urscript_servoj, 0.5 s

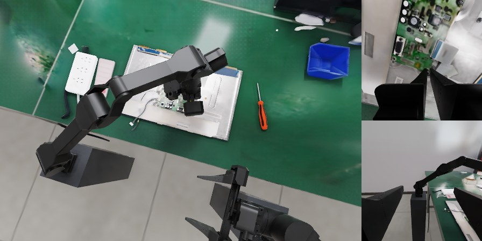R joints 68 24 20 5 -22 1, 39 -89 279, 1 100 3, 100 -1 -1, 85. L joints -45 144 129 -73 2 -157, 347 -1 37, 1 -5 -100, 92 38 -1, 4. Camera 89 -39 781, 21 6 -98, 28 -96 0
servoj([1.1788, 0.4198, 0.3540, 0.0956, -0.3848, 0.0168]) # right
rq_move(2) # right
servoj([-0.7797, 2.5054, 2.2537, -1.2808, 0.0269, -2.7463]) # left
rq_move(244) # left

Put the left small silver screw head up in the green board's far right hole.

servoj([-0.7820, 2.5023, 2.2226, -1.2507, 0.0241, -2.7512]) # left
rq_move(252) # left
